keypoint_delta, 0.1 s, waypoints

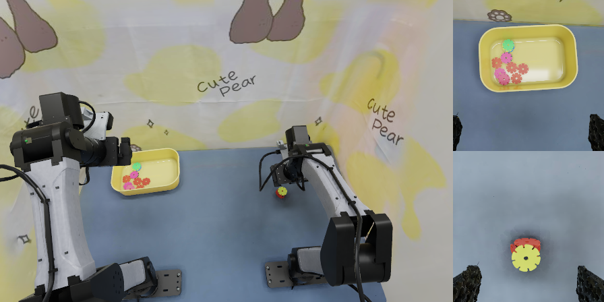R 197 734 381, -2 97 24, 99 -2 16, 70. L -302 529 344, -3 87 48, 100 -1 7, 94. Camera 841, 0 83 56, 100 0 0

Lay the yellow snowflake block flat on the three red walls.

done
